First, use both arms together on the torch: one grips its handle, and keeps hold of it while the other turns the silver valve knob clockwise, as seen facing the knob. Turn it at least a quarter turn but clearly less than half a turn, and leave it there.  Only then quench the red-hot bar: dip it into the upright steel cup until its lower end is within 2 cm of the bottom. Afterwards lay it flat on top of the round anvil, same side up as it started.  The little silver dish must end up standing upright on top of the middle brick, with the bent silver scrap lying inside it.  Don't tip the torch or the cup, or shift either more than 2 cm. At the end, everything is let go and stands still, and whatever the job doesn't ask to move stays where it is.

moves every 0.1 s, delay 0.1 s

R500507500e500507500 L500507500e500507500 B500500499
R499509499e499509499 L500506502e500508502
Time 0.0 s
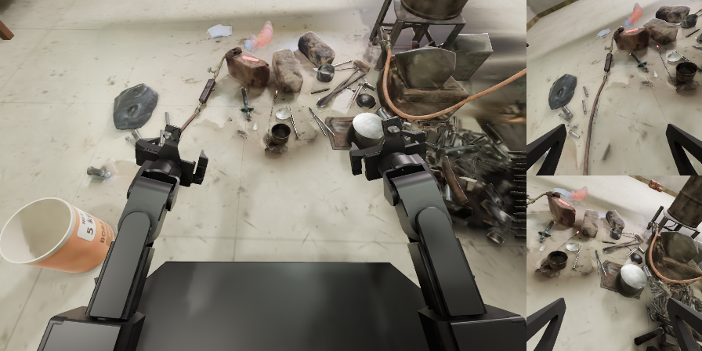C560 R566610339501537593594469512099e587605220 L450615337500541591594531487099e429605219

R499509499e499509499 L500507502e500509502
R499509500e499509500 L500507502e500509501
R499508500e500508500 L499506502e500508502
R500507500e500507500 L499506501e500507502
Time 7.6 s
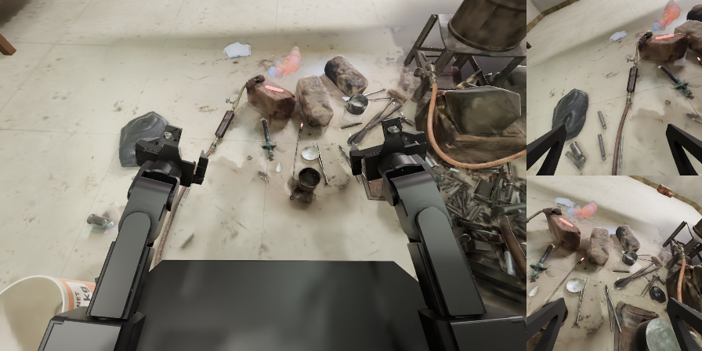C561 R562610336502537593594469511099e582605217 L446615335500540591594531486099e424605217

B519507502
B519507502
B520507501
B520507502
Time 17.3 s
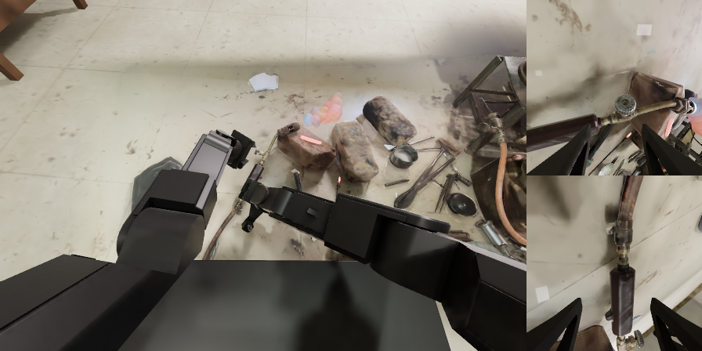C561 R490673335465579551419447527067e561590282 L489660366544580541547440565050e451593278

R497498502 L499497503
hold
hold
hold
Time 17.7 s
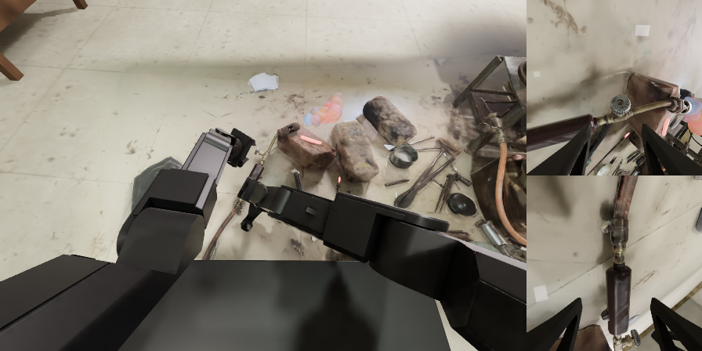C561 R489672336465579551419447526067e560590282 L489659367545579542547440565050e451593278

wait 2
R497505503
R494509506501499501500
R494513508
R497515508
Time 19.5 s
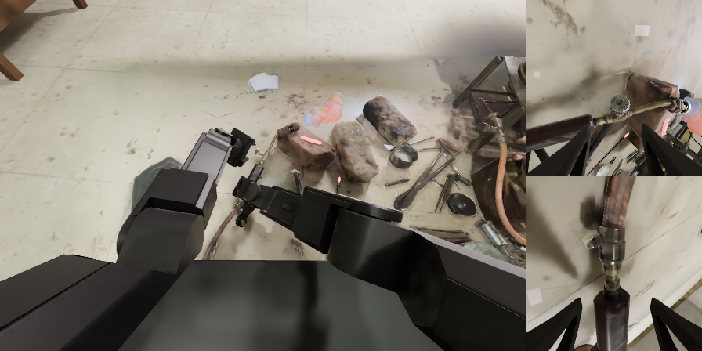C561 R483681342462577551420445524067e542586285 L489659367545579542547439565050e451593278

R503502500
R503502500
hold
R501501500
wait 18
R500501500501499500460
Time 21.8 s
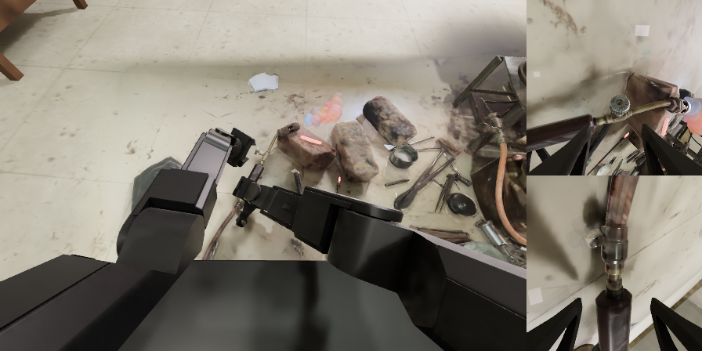C561 R484681342463577551420445524067e542586285 L489659367545579542547439565050e451593278

R501501500501499500460
R501502500500500500460
R501501501500500500468
R500501500500500500468
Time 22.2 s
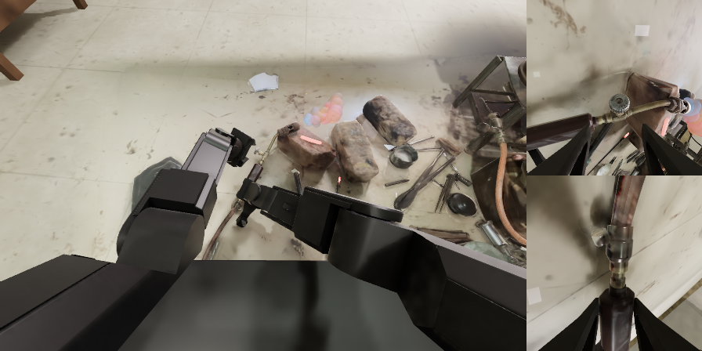C561 R484681342462577551419445523033e542586285 L489659367545579542547439565050e451593278

R500501500500500501468
hold
hold
hold
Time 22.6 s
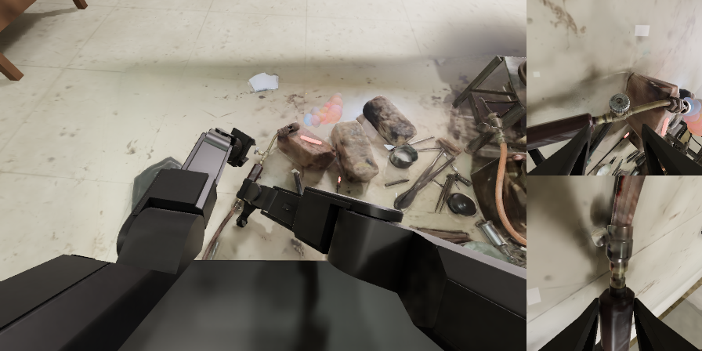C561 R484681342462577551420445523033e542586285 L489659367545579542547439565050e451593278

hold
L502505504501497504500
L504510507501494507500
L512514505500494507500
L517514504499495507500
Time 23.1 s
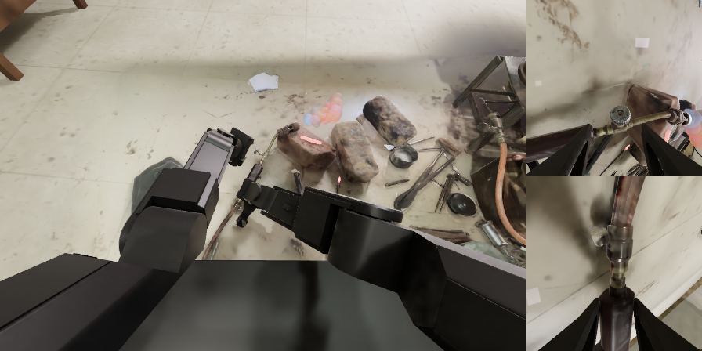C561 R484681342462577551420445523033e542586285 L487660370536581547546441566050e453592279

L513511500498497504500
L510511500498498503500
L506511501499497505500
L509511500498497504500
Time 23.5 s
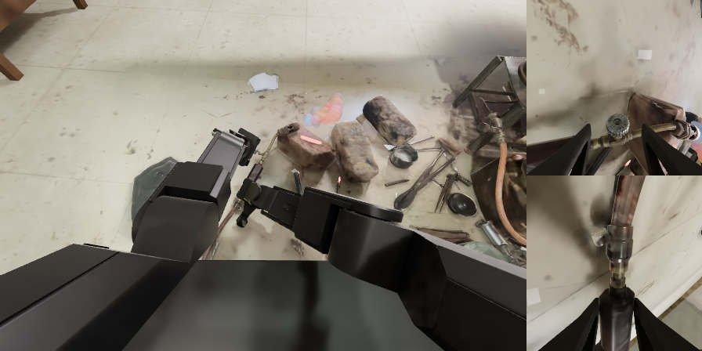C561 R484681342462577551420445523033e543586285 L490663372526583550547444568050e457590283

L512508499499498502500
L510509499498498503500
L508510499498497504500e506487515
L510509500498498503500
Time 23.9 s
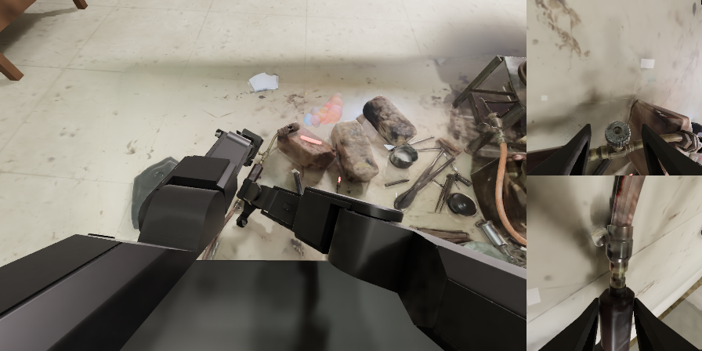C561 R484681342462577551420445523033e543586285 L491666374519583552544446572050e460586287

L508508498499501504500
L506508494498501502500
L505508493
L505506494
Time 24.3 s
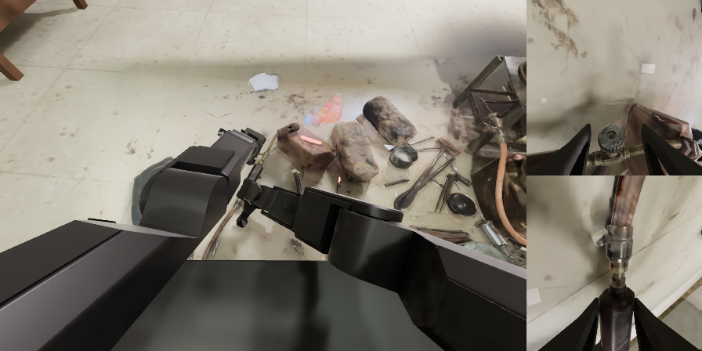C561 R484681342462577551420445523033e543586285 L492666375516583553545446571050e461583291

L505506493
L505505495
L505502498
L503503497
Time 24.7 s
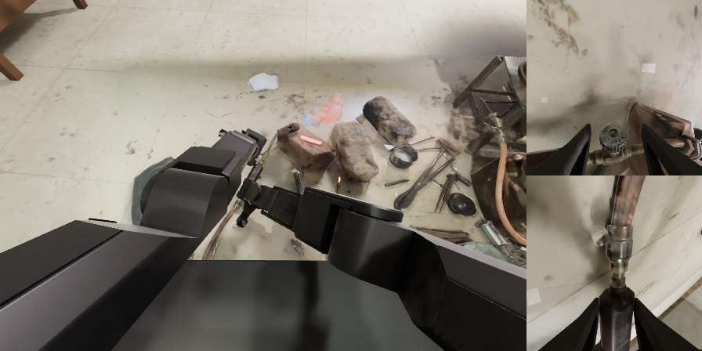C561 R484681342462577551420445523033e543586285 L493667374516584552545447571050e462583291

L501503498
hold
L500502498
hold
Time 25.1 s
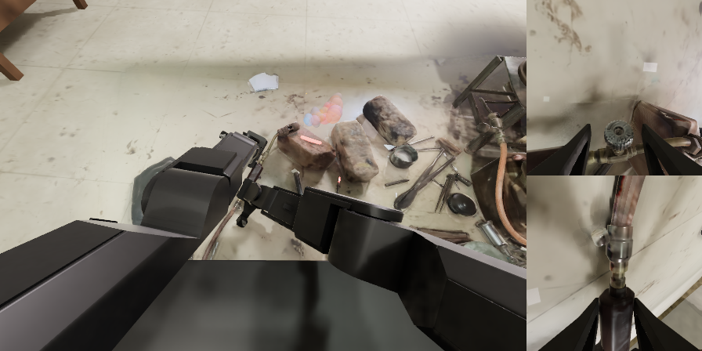C561 R484681342462577551420445523033e543586285 L493668373516584551546448572050e462583291

L500499502
L501496505
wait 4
L500499501500500500493
L501499501499499499493
L501499502500499499473
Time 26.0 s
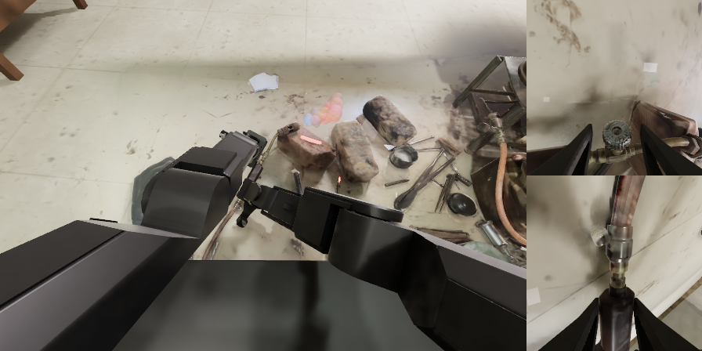C561 R484681342462577551420445523033e543586285 L493667374516584551546447572043e462583291

L501501499499500499477
L500501500499500500488
L500501500500500500494
L500500501500500499494
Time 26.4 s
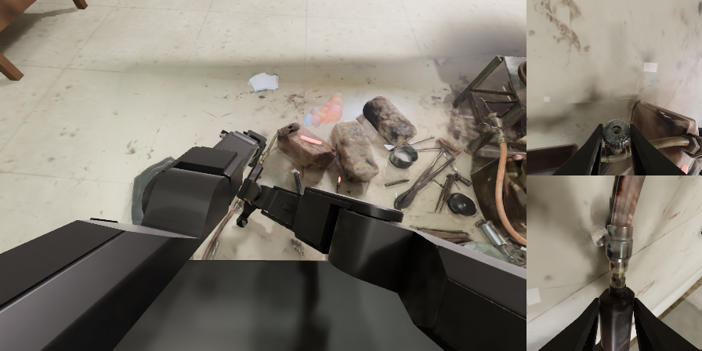C561 R484681342462577551420445523033e543586285 L493667374516584551546448572026e462583291

L500501500500499499494
L499501500499500500504
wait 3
L495505496504501498500
L491509492508502496500
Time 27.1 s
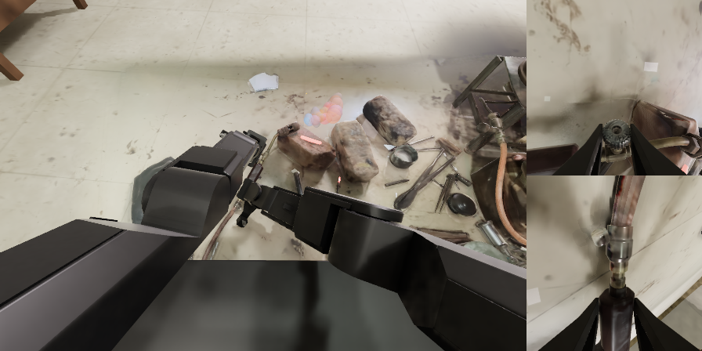C561 R484681342462577552420445523033e543586285 L493667374518584551546447571026e461584289

L491507496513504493500
L493507497513505493500
L495505498513506494500
L497503499513506494500
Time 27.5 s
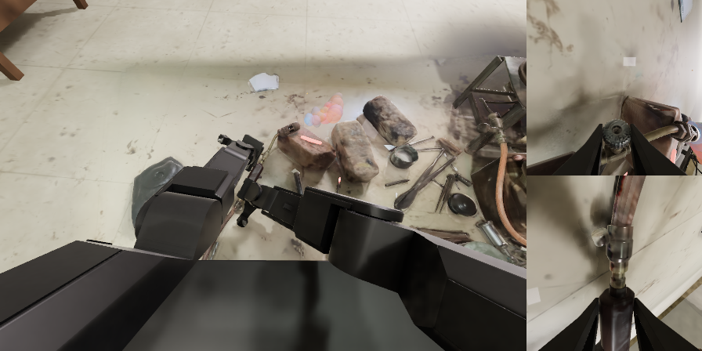C561 R484681342462577552420445523033e543586285 L494667374529571564544430557026e458589284

L499503498509505496500
L500500499507504497500
L498500500504502499526
L498501500501501500526
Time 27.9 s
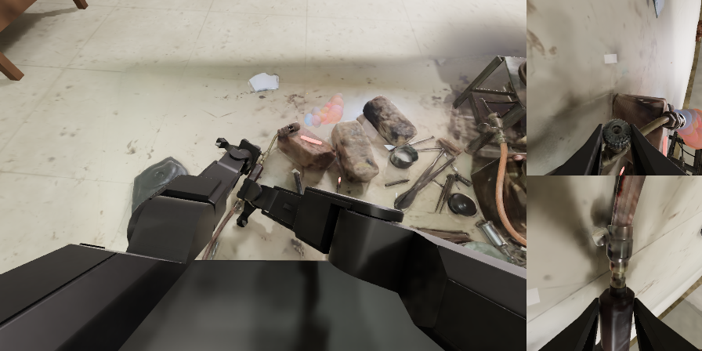C561 R484681342462577551420445523033e543586285 L494666374538560571542421544030e455590282

L497501501500500500517
L497502500
L496504498
L496505497
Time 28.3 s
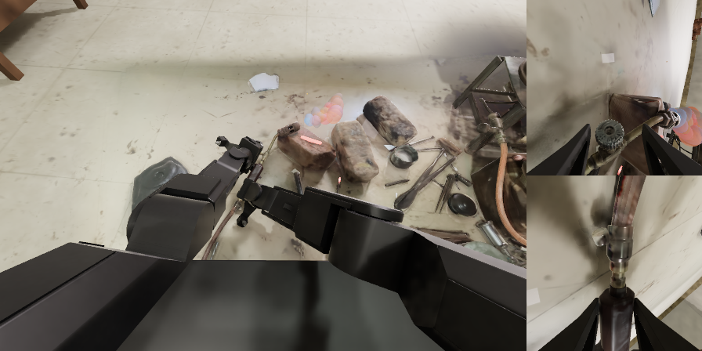C561 R484681342462577551420445523033e543586285 L494665375539558571542420543051e455590283

L497505497
L502498502496498503500
L506494504492496504500
L512481513494496504500
L516484512492496505500
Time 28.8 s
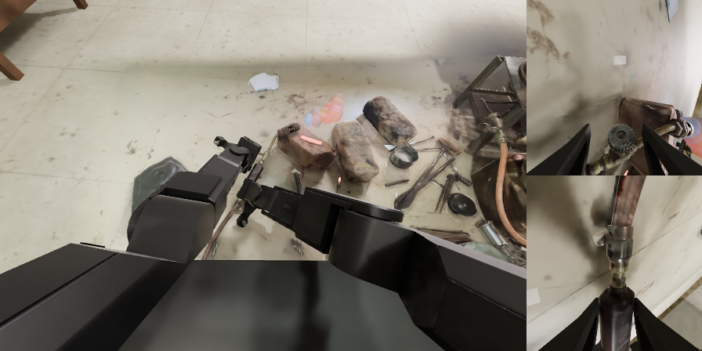C561 R484681342462577551420445523033e543586285 L493666374531570565544429555051e457589284

L510493507490495506500
L503493509490495507500
L499499502490496506500
L498507492490496505500
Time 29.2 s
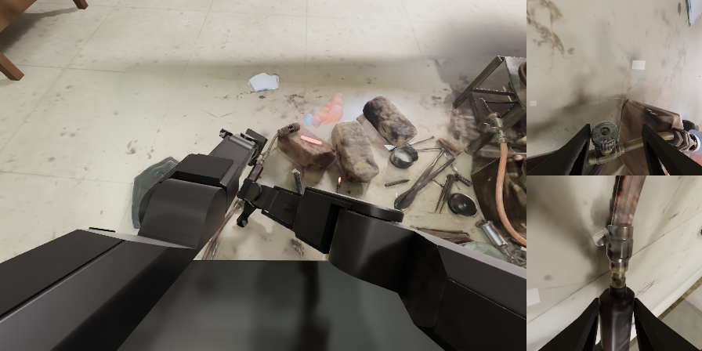C561 R484681342462577551420445523033e543586285 L494665376521580557546441567051e461585288

L500507493495498502468
L504504496498500500468
L504501499500500500482
L503500499500500500494
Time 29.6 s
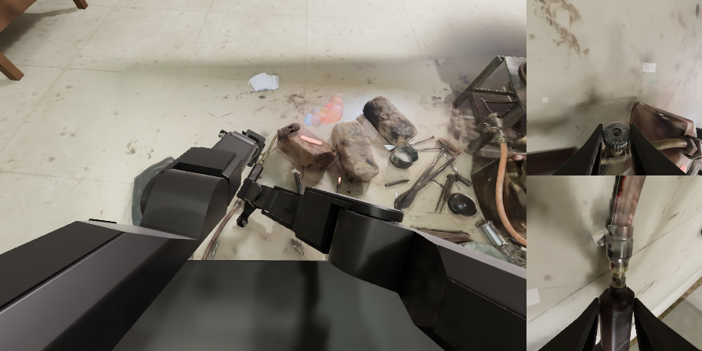C561 R484681342461577551420445523033e543586285 L493667374516584552546447571026e462583291

L504500499500500499494
L503500500500500500494e500498503
L499503498504501498504e493510491
L494510491507505496490
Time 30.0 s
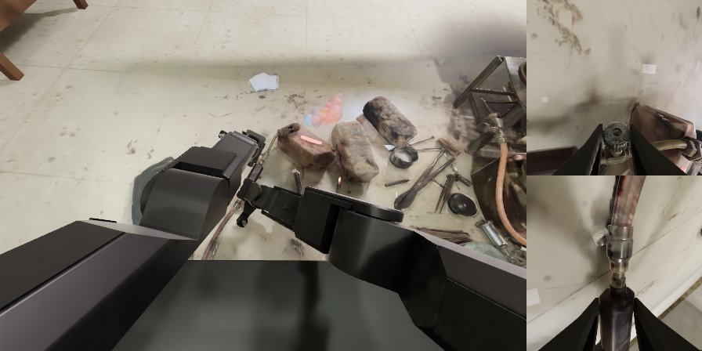C561 R484681342461577551420445523033e543586285 L493667374517584552546447571026e461584289

L493508494512504493490
L495508495513505493504
L497506497512506493500
L499504498512506493500
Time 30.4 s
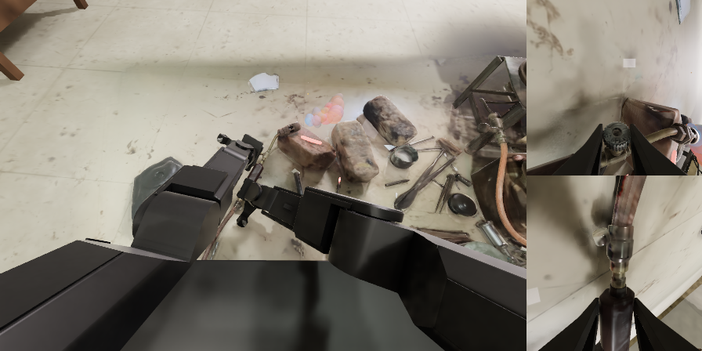C561 R484681342462577552420445523033e543586285 L493667374529571565545431557026e457589284

L500501499509505494500
L500499500507504496500
L500501499503502498526
L500502499500500499526
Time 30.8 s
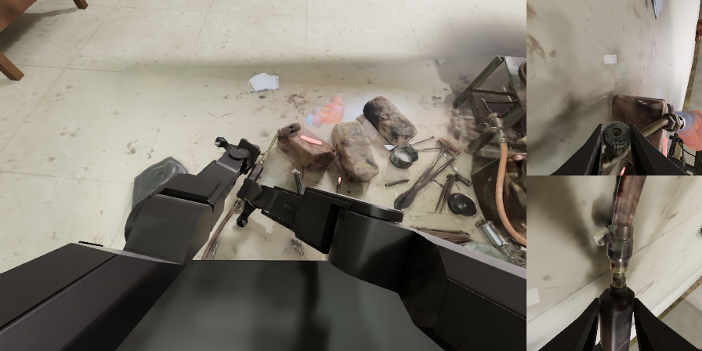C561 R484681342461577551420445523033e543586285 L493666374538560571542421544030e454590283

L500501500500499500517
hold
hold
hold
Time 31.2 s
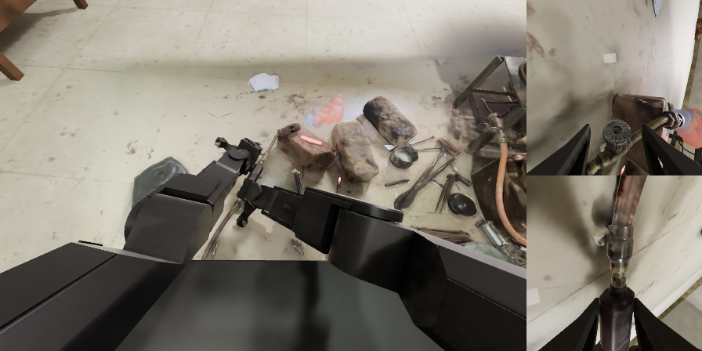C561 R484681342462577551420445523033e543586285 L494666374538559571542421544051e454589283

hold
L504495504497498501500
L508490507493497503500
L512483513493496504500
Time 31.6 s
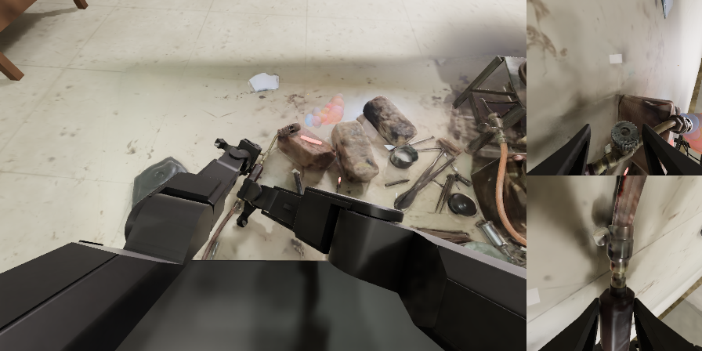C561 R484681342462577551420445523033e543586285 L493667374534565568543425550051e455589284

L512486511491495505500
L505495506489495506500
L500493509490495507500
L495498504490495507500
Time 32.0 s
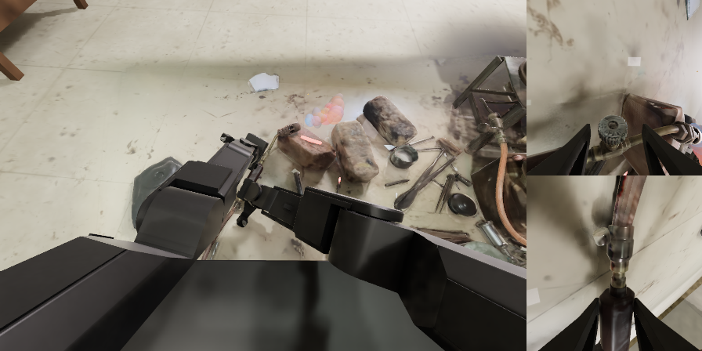C561 R484681342462577551420445523033e543586285 L495666375524577559545438564051e459587286

L494508493490496505500
L495508493495498502468
L497505496498499501468
L498502499499499500481
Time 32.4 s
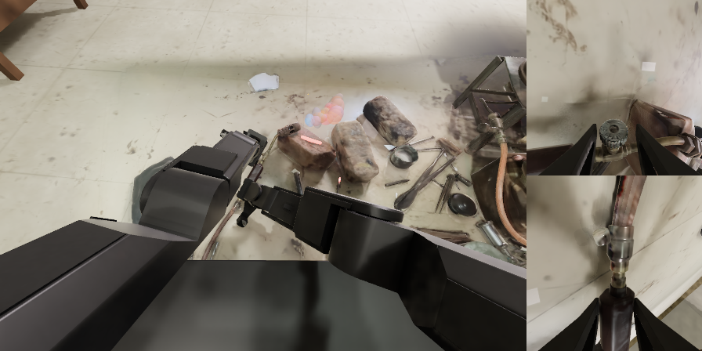C561 R484681342462577551420445523033e543586285 L494667374517584551546447571032e462582291

L499501501500500500494
L499501500500500500494
L499502500500499500494
L495506496504501498504
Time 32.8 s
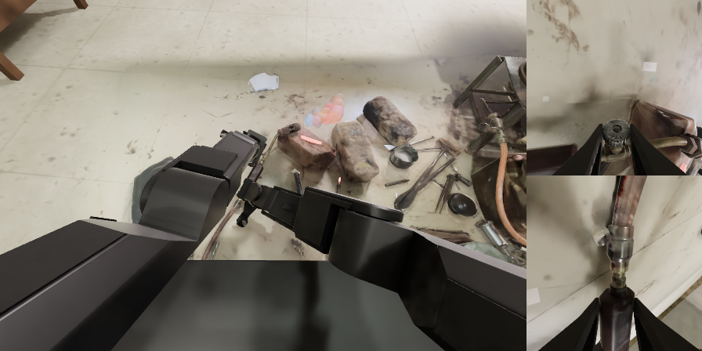C561 R484681342462577552420445523033e543586285 L494667374517584551546447572026e461583291

L490510491507503496500
L492507495512505494500
L493507496513505493500e482514484
L495505498512506493500e484506493
